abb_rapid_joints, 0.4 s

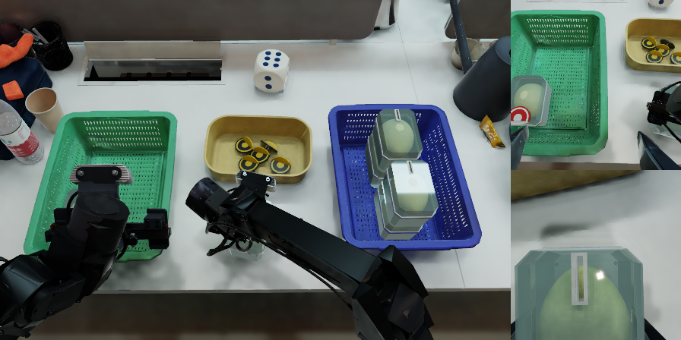R joints 52 127 106 -58 24 64, 350 23 59, 39 -12 -91, -25 -97 1, 78. L joints -34 58 66 -54 -26 -24, 278 215 263, 74 1 -68, 2 -100 0, 88. Camera -1 4 872, 51 1 -86, 2 -100 0
T_ROB_R: MoveAbsJ [52.0,127.1,106.0,-57.5,23.7,64.0], vmax, fine, tool0;
T_ROB_R: g_MoveTo 77.8;
T_ROB_L: MoveAbsJ [-33.9,58.4,66.5,-53.7,-26.0,-23.8], vmax, fine, tool0;
T_ROB_L: g_MoveTo 87.9;

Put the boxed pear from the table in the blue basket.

T_ROB_R: MoveAbsJ [51.9,126.7,109.7,-62.1,23.2,63.7], vmax, fine, tool0;
T_ROB_R: g_MoveTo 62.8;
T_ROB_L: g_MoveTo 88.4;
